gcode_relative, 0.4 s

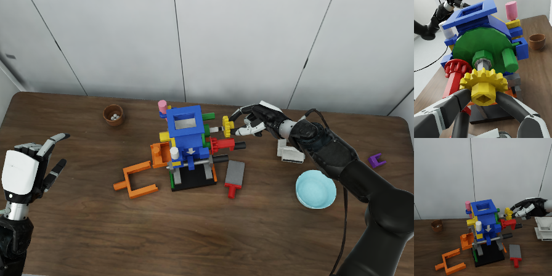R 537 -87 193, -34 86 -37, 92 24 -30, 27, tips -4 132 180, -6 177 177, -16 123 108, -30 128 112, -51 130 118. L 406 320 247, 66 -46 -59, 54 -27 80, 68, tips 53 117 170, 49 205 164, 39 129 100, 54 131 101, 76 130 103. Camera 102 -56 1005, 44 4 -90, 8 -100 0

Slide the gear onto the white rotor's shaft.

T1 G91 G1 X-0.9 Y3.5 Z-1.1 A-0.3 B-0.1 C0.2 S0.0
T2 G91 G1 X0.0 Y0.0 Z0.0 A0.0 B0.0 C0.0 S73.8
